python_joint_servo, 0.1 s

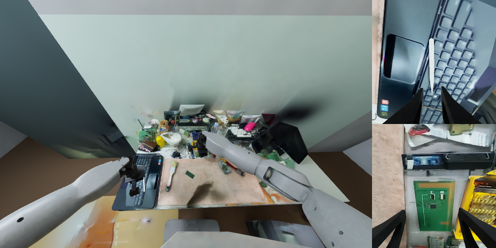R joints -42 -26 68 77 32 -36 76, 573 -60 29, -1 1 -100, 99 15 0, 69. L joints -2 69 -31 -117 -46 -32 70, 356 342 98, -1 -1 -100, -31 95 0, 24. Torso joints -205. Base. Camera 157 59 801, 69 0 -72, 0 -100 0
right.servo_j([-0.741, -0.459, 1.180, 1.339, 0.558, -0.634, 1.325])
right.gripper.move(0.069)
left.servo_j([-0.026, 1.205, -0.549, -2.050, -0.801, -0.554, 1.221])
left.gripper.move(0.024)
torso.move(-0.205)
base.move(0.000, 0.000, 0.000)

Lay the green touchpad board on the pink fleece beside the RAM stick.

right.servo_j([-0.741, -0.453, 1.181, 1.337, 0.561, -0.634, 1.319])
right.gripper.move(0.063)
